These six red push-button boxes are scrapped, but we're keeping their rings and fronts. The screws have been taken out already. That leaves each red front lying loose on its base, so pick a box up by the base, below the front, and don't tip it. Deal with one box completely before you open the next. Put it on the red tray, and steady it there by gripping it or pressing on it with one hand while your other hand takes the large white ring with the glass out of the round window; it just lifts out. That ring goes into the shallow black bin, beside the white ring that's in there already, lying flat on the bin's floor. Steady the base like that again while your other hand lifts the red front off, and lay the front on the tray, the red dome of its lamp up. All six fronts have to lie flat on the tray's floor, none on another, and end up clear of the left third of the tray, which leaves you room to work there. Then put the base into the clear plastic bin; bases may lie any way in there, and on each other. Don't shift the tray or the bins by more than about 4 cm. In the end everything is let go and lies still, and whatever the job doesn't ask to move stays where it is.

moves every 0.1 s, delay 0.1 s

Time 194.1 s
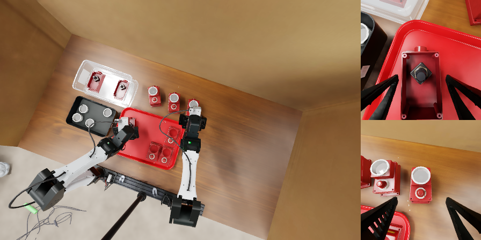C584 R517707282511575565599500484093 L425727263498587549600500503092

L495500502502496502460
L496500502502496501460
L496500502501497501460
L496501502501497501460
L496500502501497501460
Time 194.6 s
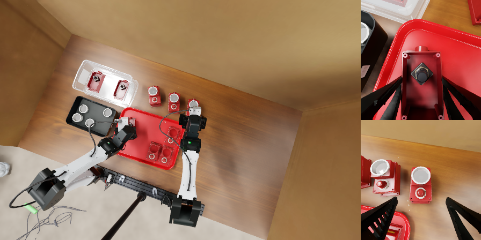C584 R517707282511575565599500484093 L424728263498587550600500504067

L496500502501497501460
L496500502501497501490
L496500502501497501490
L496500502501497501490
L496500501501497501490
L500487505503497499490
L505473509505497497490
L505458509505498497490
L506445510507498496490
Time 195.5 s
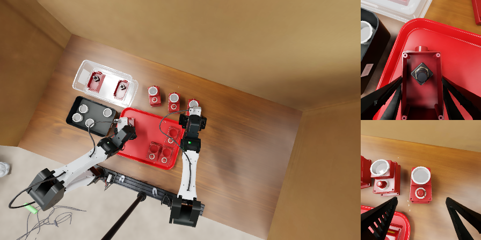C584 R517707282511575565599500484093 L423727263496588548600502505067

L510450513508499495490
L509449512508499495490
L506449508506499496490
L506449508507499496490
L508443510508499495490
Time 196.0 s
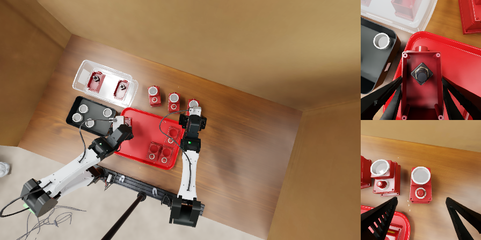C584 R517707282511575565599500484093 L422713263495588548600503505067

L506442508507499496490
L506445507507499495490
R500505500500500500491 L508446512505501495490
R500510500501500500491 L507448515502502497490
R500520500501500500494 L504455528502504497490
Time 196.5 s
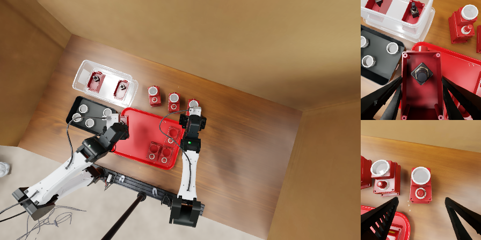C584 R518706282511575566599500484087 L422697264495587549600502506067

R499534496500500500500 L502466537501507497490
R498543490496500501500 L500479531500508499490
R498546488493500501500 L501484532500511499490
R498545489493500501500 L502486535500512499490
R499546489493500501500 L500487543501512499490
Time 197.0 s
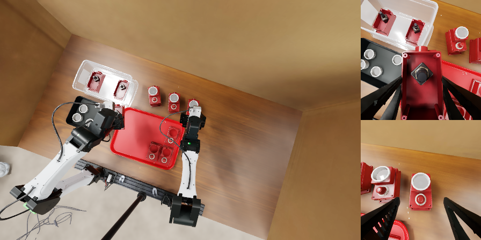C584 R518707285512568572599500483084 L420689277497588548600501504067

R498548488493500501500 L500488545501513498490
R498548488493500501500 L500488544501513498490
R498547487492500501500 L500487543501514498490
R498545487492500502500 L497487542501514498490
R498541488492500501500 L493488541501514498490
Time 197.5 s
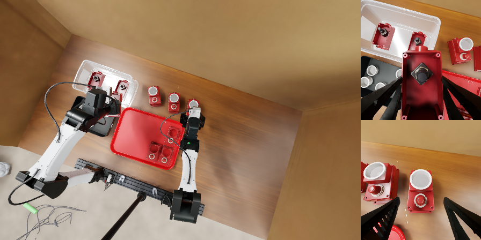C584 R518713285512567573599500483084 L415689295501589546600502496067

R498540488492500501500 L491489536500513499490
R498539487493500501500 L488489534500513499490
R498540487493500501500 L486488534501514498490
R498540486492500501500 L486488532502513498490
R498541487492500501500 L485488532502513498490
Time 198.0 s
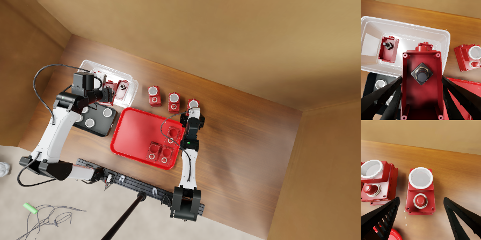C584 R518715285512567574599500483084 L405689309504590543599502486067

R498541487493500501500 L485489532501513498490
R498539487492500501500 L492489525502511498490
R498541486492500502500 L491490524503511498490
R498540486493500501500 L491490525502512498490
R498541486493500501500 L486498530502512497490
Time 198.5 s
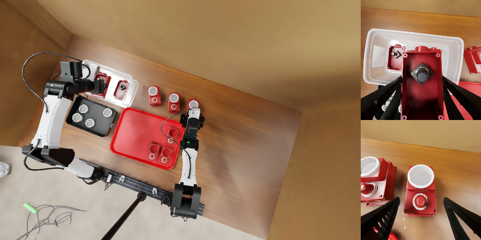C584 R518718286512566574599500483084 L396689319507591540598502478067

R498541485492500501500 L483508531502511498490
R498538485492500501500 L492508521502510498490
R498537486492500501500 L501515512501508497490
R498537486492500501500 L507520508502507497490
R498538486492500501500 L506529506501505497490
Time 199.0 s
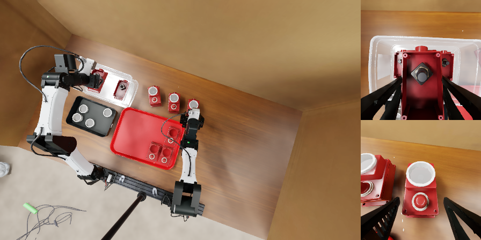C584 R518720285512566574599500483084 L388695328509591539596503471067

R498536486493500501500 L505535499500504497490
R498534485493499501500 L505532500502504497490
R497533485492499502500 L506530498501504497490
R498533485492500501500 L508523498501503497490
R498532486492500501500 L508517500501503497490
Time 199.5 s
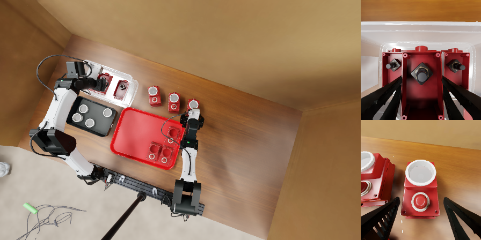C584 R518721286513565575599500483084 L387712328510591539595502470067

R498532486492500501500 L507515500500503497490
R498532486492500501500 L507514501500503497490
R498532486492500501500 L507514500500503497490
R498532486492500501500 L507515499499503497490
R498532486492500501500 L507513499499503497490
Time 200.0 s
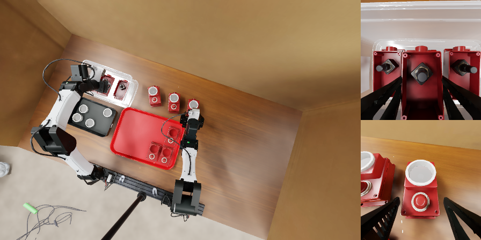C584 R518721286513565575599500483084 L387718328510591540595502470067

R498532486492500501500 L507511501499503497490
R498528487493500501500 L507511500499503497490
R499516492496500501500 L507510501500503497490
R499506497 L507509501500503498490
R500502499 L507506500500503498490
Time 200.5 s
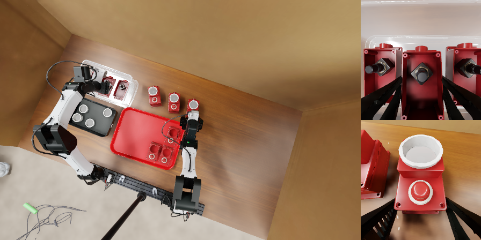C584 R518729282512570570599500483084 L387722328511591539595502470067

R500502499 L507504500500503497490
R500502499 L507503501500503498490
R500502499 L507502501500503498490
R500502499 L507501501500503497490
R500502499 L507501501500503497490
R500502499 L507501501500503498490
L507501502500503498490
L507501502500502498490
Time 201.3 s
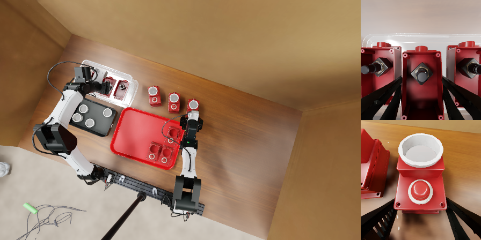C584 R518729282512570570599500483084 L387723328511592539595502470067

L507501502500502497490
L506500502501502497490
L507499502501502498490
L507500502501502498490
L506500501500502497490
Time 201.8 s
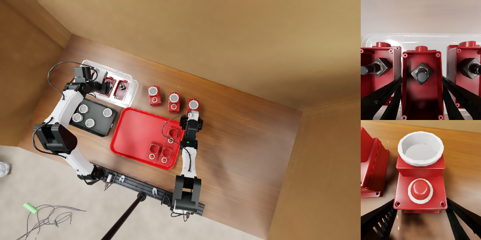C584 R517730282512571570599500483084 L387724328511592539595502469067

L507500501500502497490
L507499501500502498490
L507499501500502498490
L506499501500502497490
L506499501500502497490
L506499501500502498490
L507500501500503498490
L507499501500502498490
L507499501500502497490
L507499501500502497490
L507500501500502497490
R500500500500499500483 L507499501500503498514
R500500500500500500483 L507499501500502498512
R500500500500500500492 L507499501500502497510
L507499501500502497500
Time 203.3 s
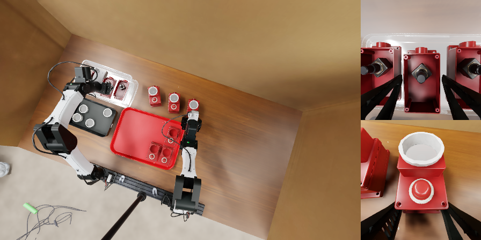C584 R517730282512571570599500483068 L387724328511592539595502470078

L507499501500502497500
L507499501500502498500
L507500501500502498500
L506499501500502498500
R500500500500500500460 L506492504502502498500
R500500500500500500460 L506486508503502498500
R501480505503500499460 L506472508504502498500
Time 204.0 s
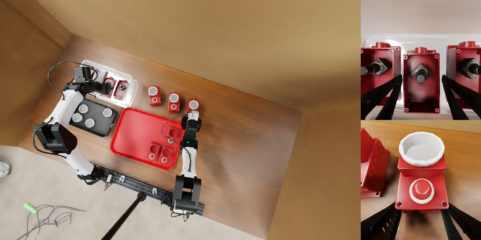C584 R517730282512571570599500483067 L388724328511592539595502469078

R502461510506500499460 L506458509506502498500
R502442509506500499460 L506451509507502498500
R501424510506500499490 L506446508507502498500
R503428515510500498490 L506451508508502498500
R500413520514501498490 L506446509509502498500
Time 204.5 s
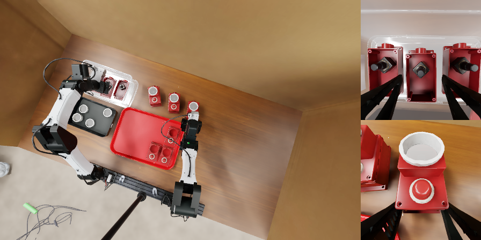C584 R517725279511575565599500483067 L388718328511592536595501469078

R499428518512501498490 L506454507508502498500
R495418515512501498490 L506448507508502498500
R496430516512501497490 L506455506508502498500
R483428510512500498490 L506448506509502498500
R471427504512500498490 L507444503508502498500
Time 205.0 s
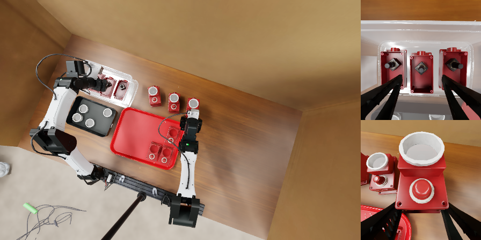C584 R515711280511574566599500483067 L388710328511592537595501469078

R462440498510499499490 L511442501508502498500
R461451497511499499490 L515443500509503498500
R465467492508500499490 L518447497508503498500
R476480489505502499490 L517454498508502498500
R475482489504502499490 L518460493506500498500
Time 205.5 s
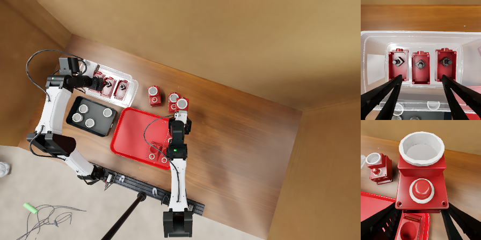C584 R499702276508572569599500488067 L388701326512592537595501469078

R471478489506501500490 L518465486503499498500
R464474489507500500490 L517468481501497499500
R461473489507500500490 L517470479501496499500
R462474489507501500490 L517474477501495500500
R464476488507502500490 L516477476501494500500
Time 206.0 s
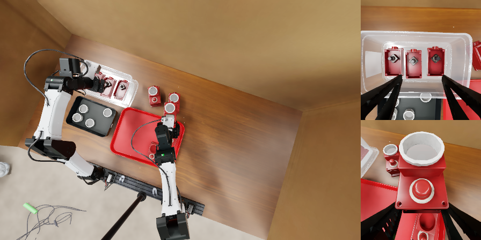C584 R483704271506573568600500492067 L394695321513593535595498470078

R464477490506502500490 L515479476500494501500
R464477493506502501490 L514480476500493501500
R464476496507502501490 L514481476501493501500
R476475501508503501490 L510483482501495500500
R475475500507503501490 L510482482501495500500
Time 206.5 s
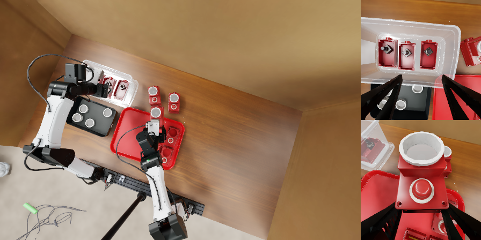C584 R466704265503573569600499496067 L400693312510594532597498475078

R471476499506503501490 L510483480501495500500
R462476497507502501490 L513483476500494501500
R471474503508502502490 L511482481502495501500
R472474503508502502490 L510482482502495500500
R470475502507503502490 L510484480501494500500
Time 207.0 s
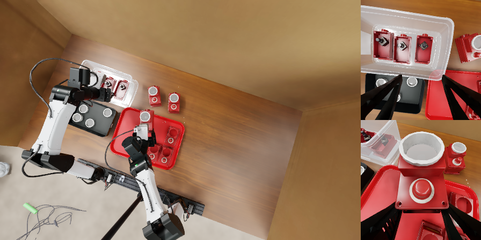C584 R454704260502573569600499498067 L404691306508595530598498480078

R461475499507502502490 L512484477500494501500
R469475502507502502490 L510484482501496501500
R471474502507502502490 L509484482502495500500
R469474502508503502490 L509485480501494500500
R460475499508502503490 L512484476500494501500
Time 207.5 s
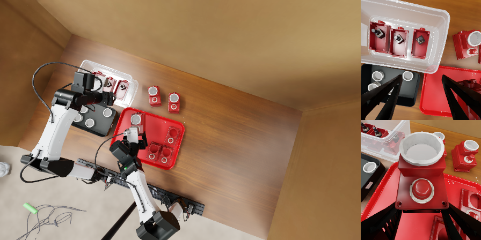C584 R441705256501573568600498500067 L407690300506596527599498485078

R469475501507502503490 L510485482501496501500
R471481502507502503490 L509485482502495500500
R469485502507502504490 L509486480501494500500
R462490500507501504490 L511485476500494501500
R469501501506501504490 L512485476501494501500
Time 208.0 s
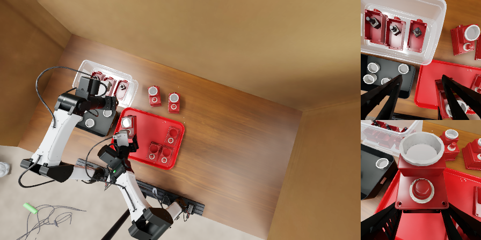C584 R428707252499573568600499503067 L412689293504597524599498490078

R480509506506502504490 L511486476501493501500
R491516508506504502490 L510486476501493500500
R498513505504504500490 L507487482501494500500
R505515501502503497490 L509491478501494500500
R508511501502502497490 L513494472500493501500
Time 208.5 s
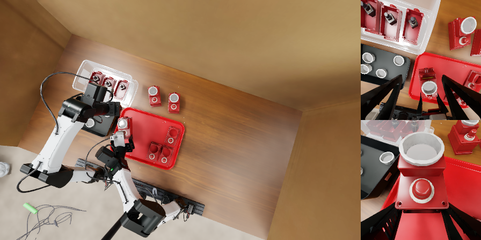C584 R421717251497572569600502503067 L417687285503598521600498495078

R506507502503502498490 L518501467496494499500
R505506503503502498490 L519506467494494498500
R503505505504502499490 L514517474492495498500
R503503505504502499490 L512522480491496498500
R503500505503502498490 L510521486492497498500
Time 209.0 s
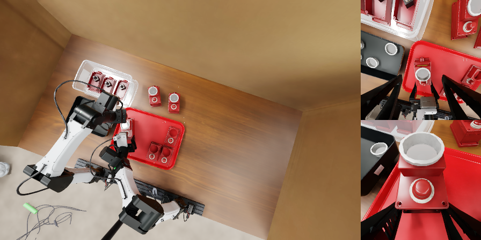C584 R422724250497573569600501503067 L422693275500599512600500501078

R503500505503502498490 L510520489493498499500
R503499505504502499490 L509521490493499499500
R502498506504502499490 L507520490493500499500
R503497505504502499490 L506514492495500499500
R503496505504502499490 L505511494496500500500
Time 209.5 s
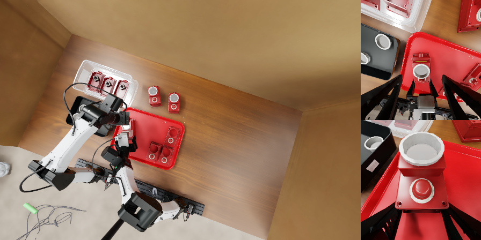C584 R422728250497573568600500503067 L423700272500600504600500503078

R503496505504502499490 L505510495497500500500
R503498505503502498490 L504511495497500500500
R504498504503501498490 L504511494497500500500
R504501504503501498490 L504509495497500500500
R504503503502501498490 L504508495497500500500
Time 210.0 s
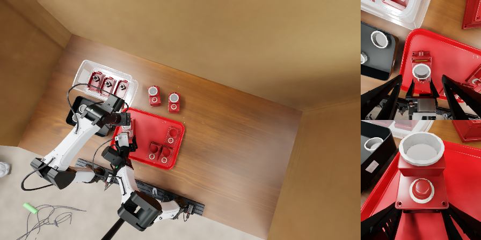C584 R422728251497572570600501503067 L423703271499600502600501503078

R504503503502501498490 L504507496
R504502502 L505506496
R504502501 L505504497
R504502500 L505504497
R504502500 L504503496
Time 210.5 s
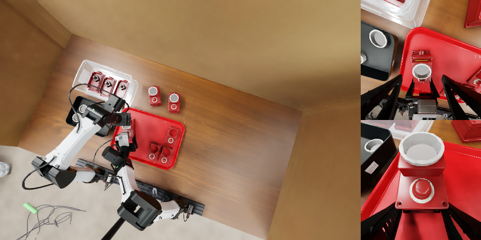C584 R422729251497571571600502502067 L423704271499600500600501503078

R504502501 L504503496
R504502501 L505503496
R504502501 L505503497
R504502501 L505503497
R504502500 L505503497
R504502500 L505502497
R503502500 L505503497
R503502500 L504502497
R503502500 L504502497
R504502501 L504502497
R504502501 L504502497
R503502500 L503502497
R502502499 L503502497
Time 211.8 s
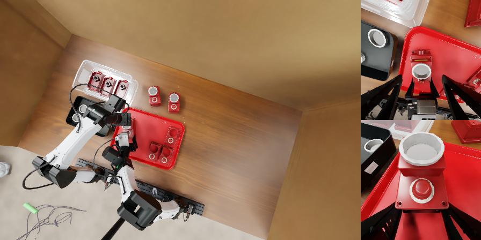C584 R422729251497570571600501503067 L423705270499600500600501503078

R502502499 L503501498
R503502500 L502501499
R503502500 L502501499
R503502500 L502501499
R502502500 L502501499
R502502500 L502501499
R502502499 L502501499
R502501499
R502502499
